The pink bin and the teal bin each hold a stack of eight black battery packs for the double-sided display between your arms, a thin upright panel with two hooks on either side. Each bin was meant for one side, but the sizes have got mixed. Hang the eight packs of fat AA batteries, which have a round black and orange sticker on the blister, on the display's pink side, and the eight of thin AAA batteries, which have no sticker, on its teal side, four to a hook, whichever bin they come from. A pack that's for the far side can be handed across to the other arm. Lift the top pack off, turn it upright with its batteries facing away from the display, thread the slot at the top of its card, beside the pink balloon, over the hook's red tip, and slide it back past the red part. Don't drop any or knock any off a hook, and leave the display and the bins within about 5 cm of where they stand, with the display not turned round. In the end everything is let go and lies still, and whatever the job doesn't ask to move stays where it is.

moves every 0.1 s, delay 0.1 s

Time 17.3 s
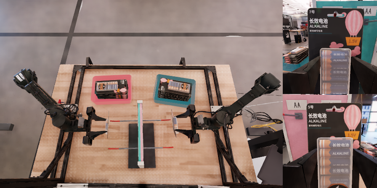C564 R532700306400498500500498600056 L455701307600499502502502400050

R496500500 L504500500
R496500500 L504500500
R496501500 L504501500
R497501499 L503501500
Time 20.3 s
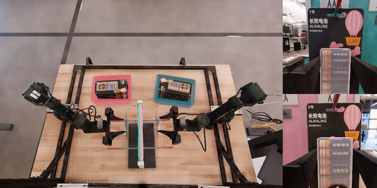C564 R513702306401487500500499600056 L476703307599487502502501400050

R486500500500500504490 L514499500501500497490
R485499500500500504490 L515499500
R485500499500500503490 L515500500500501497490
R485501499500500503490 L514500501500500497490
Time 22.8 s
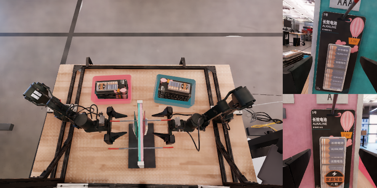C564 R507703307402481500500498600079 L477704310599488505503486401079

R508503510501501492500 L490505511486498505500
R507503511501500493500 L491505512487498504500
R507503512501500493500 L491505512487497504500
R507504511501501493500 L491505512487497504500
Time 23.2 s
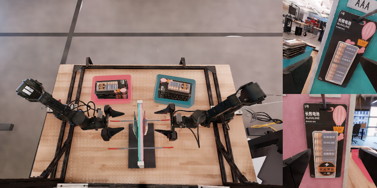C564 R510704311400492500501497600079 L474705314600496509508468405079

R506504511501501493500 L492505512487497504500
R506504511500501493500 L492504512487497504500
R506503511500501494500 L492505512487497504500
R506504511501501494500 L492505512487496504500
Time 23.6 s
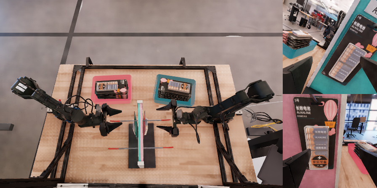C564 R513706316400502502502496600079 L471707319599504514514452413079

R505504512501501493500 L492505512487496503500
R505504511500501493500 L492505512488496503500
R505503512500501493500 L492505512488496503500
R505502512500502494500 L491505512488496503500
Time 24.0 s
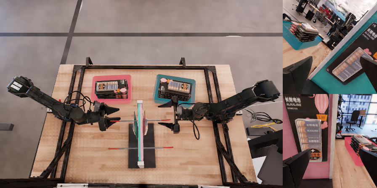C564 R515708320401510504503495600079 L468708323598510517520440423079

R505503511501502494500 L492504512488496503500
R505503511500501494500 L492504512487495503500
R505503512500501493500 L492504511487495502500
R505504511500501493500 L492504511488495502500
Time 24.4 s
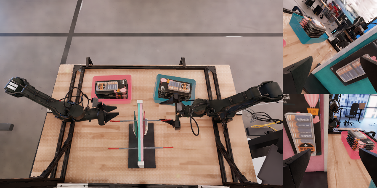C564 R517709325402520506505495600079 L464710328596519521528428437079

R505503511500502493500 L492504512488495503500
R505503512500502493500 L492505512488495503500
R505503512500501493500 L492504512488495503500
R505503512500501493500 L492504512488494503500
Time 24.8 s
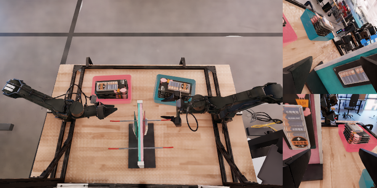C564 R520711330405530508507495600079 L461712333593527524536419453079

R505503512500502493500 L492504512487493503500
R505502511500502493500 L492504511487494502500
R506502511500502493500 L492504511488494503500
R505502512500501493500 L492504511488494503500
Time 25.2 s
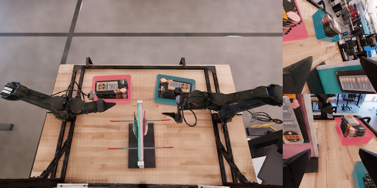C564 R522712334409540510509494599079 L458713338590535527543414471079

R505503512500501493500 L492504512488493503500
R505503511500502493500 L492503511488492503500
R506503511499502493500 L492504511488492503500
R506504512499502492500 L491504511488492503500
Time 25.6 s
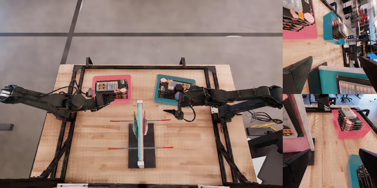C564 R525714339414549512510494599079 L455715343585544530549413490079

R505503512499501492500 L491504511488492503500
R505503511500501492500 L492503511488492503500
R505503511500502493500 L491504512488491503500
R506504511499502492500 L491505511488491503500
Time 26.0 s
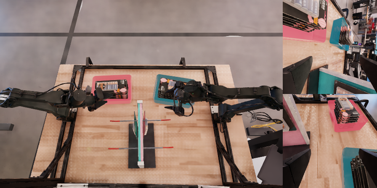C564 R527715343420559513511494599079 L451716347579553531553416510079

R506503512499502492500 L491505511488491503500
R506503512499501492500 L492504511488491503500
R505504511499501492500 L491504511488491504500
R505503512499502493500 L491504511488490504500
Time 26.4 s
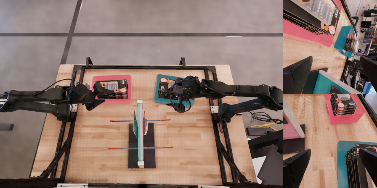C564 R529717348426566514513494599079 L448718351573560531554420528079

R505503511499502493500 L491504510488490503500
R506503511499501492500 L491505510488490503500
R506503511499501492500 L491504511488490503500
R505503512498501493500 L491504511488489503500
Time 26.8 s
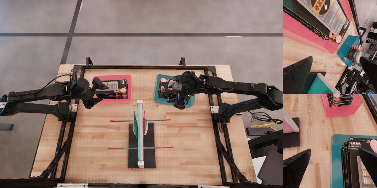C564 R532718353435575514515494599079 L444719356565570530552431550079

R505504512498502493500 L491504510488489503500
R506504511498501492500 L491505510488489504500
R506503511499501492500 L491504511488489504500
R506503512499501492500 L491504510488489503500
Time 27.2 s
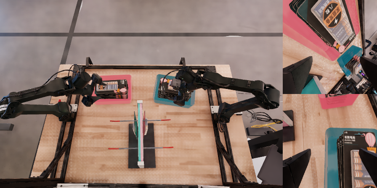C564 R535720357444582513517496599079 L441721361556578528546443568079

R506503512498501492500 L491504510488489503500
R506503512498501493500 L491505510488489503500
R506503511498501493500 L491504510488488503500
R505503511498501493500 L491504510488488503500
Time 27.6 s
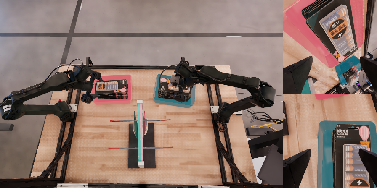C564 R538721362453588511518497598079 L437722366549584523536457583079

R503501507499501496500 L494502506493493501500
R503502507499501496500 L495503506493494501500
R503502507499500495500 L495503506492493502500
R503502507499500495500 L494502506492493502500
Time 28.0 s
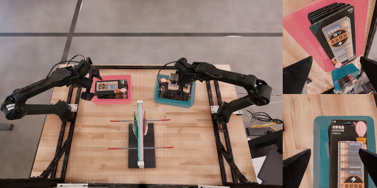C564 R539722365460591510519498598079 L435723369544588518527468591079

R503502507499500496500 L495502506493493501500
R503501507499501496500 L495502506493493501500
R504501507499501496500 L495503505493493502500
R503501505499500497500 L496502504495495501500
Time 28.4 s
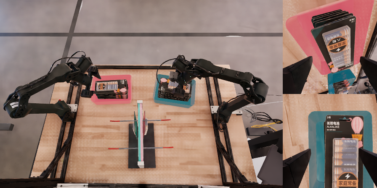C564 R541723367465593508519498598079 L433724371541590514519476595079

R502501505499500497500 L496502504495496501500
R501501505 L496502504495496501500
R502501505499501498500 L497502503495495501500
R502501504499501497500 L497501503495495501500
